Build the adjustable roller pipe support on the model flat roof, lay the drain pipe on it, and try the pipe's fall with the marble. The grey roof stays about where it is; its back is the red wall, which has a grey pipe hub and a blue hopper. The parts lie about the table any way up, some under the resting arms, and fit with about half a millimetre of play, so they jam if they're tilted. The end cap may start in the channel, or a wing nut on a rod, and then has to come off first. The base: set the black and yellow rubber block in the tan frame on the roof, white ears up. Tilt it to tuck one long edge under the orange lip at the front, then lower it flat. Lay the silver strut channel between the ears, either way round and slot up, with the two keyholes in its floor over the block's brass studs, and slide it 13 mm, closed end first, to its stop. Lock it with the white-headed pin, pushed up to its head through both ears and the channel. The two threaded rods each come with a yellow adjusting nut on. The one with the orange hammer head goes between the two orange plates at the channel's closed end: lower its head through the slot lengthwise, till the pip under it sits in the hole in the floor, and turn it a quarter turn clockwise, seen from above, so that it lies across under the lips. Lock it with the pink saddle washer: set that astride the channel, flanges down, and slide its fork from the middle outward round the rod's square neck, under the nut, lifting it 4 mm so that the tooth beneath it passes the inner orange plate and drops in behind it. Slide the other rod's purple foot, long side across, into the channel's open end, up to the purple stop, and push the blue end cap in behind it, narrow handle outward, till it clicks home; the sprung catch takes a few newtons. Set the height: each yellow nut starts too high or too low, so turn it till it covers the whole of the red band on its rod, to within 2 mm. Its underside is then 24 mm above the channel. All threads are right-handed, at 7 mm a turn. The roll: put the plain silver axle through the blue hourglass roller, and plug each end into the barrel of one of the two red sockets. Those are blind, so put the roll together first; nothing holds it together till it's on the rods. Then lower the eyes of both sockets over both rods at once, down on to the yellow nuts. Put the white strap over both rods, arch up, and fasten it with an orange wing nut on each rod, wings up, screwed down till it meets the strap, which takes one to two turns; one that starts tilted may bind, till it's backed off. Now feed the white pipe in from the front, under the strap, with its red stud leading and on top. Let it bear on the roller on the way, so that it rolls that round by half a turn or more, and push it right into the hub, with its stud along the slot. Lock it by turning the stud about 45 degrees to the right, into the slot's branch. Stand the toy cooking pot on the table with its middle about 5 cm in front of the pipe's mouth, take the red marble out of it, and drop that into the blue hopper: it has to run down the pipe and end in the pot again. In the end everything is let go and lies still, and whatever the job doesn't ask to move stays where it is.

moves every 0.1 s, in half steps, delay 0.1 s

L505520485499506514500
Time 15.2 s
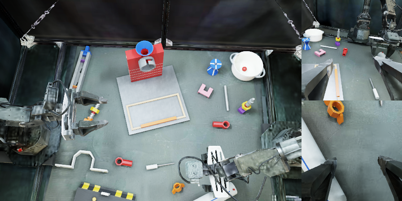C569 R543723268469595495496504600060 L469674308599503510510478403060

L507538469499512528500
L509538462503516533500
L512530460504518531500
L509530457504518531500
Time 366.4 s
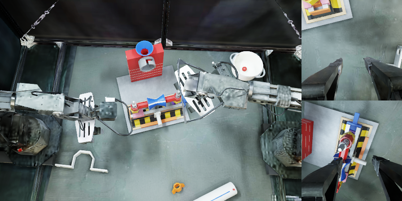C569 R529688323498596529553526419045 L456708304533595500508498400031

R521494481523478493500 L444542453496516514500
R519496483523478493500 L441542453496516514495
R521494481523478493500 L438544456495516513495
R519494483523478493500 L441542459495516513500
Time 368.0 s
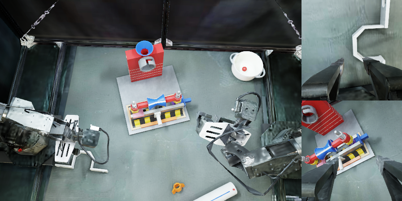C569 R543681307474559576590544498055 L437722291517598491493493401027

R522492477537466491500
R523490474537466491500
R524492476537468491505
R522494477537468491505
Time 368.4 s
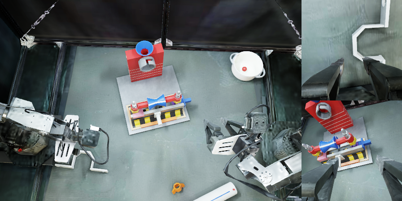C569 R546679303462546580590539521055 L437722291517598491492493401027

R522498477537466491500
R521496478539466492500
R521498476539468492500
R521498476539468492500
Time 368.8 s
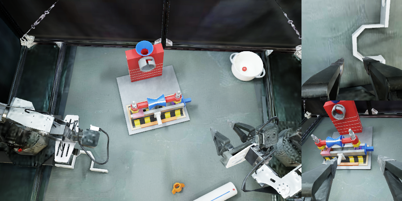C569 R550677299445530578583528547059 L437722291517598491492493401027

R520498477539468492500
R518500478536470492500
R513502485527478494500
R511502488523482495500
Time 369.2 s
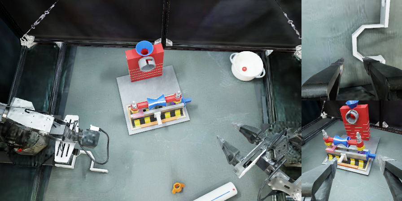C569 R553676295434520573575516564059 L437722291517598491492492401027

R510504491523484495500
R511504488523484495500
R511504488521484497500
R508504490516488497500
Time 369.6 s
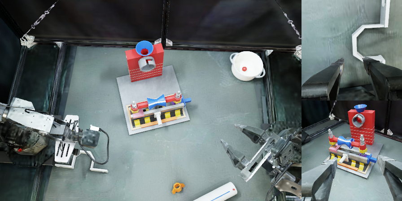C569 R555675293427513567568508572059 L437722291516598491492492401027

R507508493520488495500
R509510495526486496500
R506510495521488497500
R503508497513494496500
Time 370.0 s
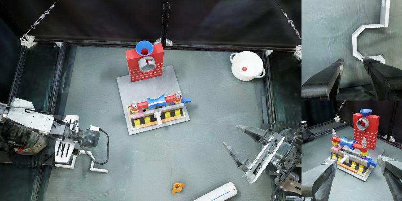C569 R556675292423508563563501577059 L437722291516598491492492401027

R503506500509498498500
R501506501509498498500
R500506500507498499500
R501508501506498497500
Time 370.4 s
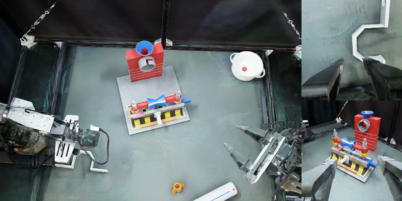C569 R556675292422507563563499578059 L437722291516598491492492401027

R501506499
R500504497
hold
hold
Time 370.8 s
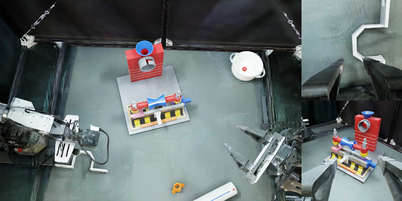C569 R556676292422507562562498578059 L437722291516598491492492401027

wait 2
L507516496
L513534494501500499500
L512542492
L506542495
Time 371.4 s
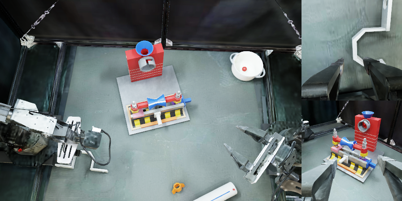C569 R556676292422507562562497578059 L439726290517598492492493401027

L503534494
L500528497501500501500
L500524497
L500520500
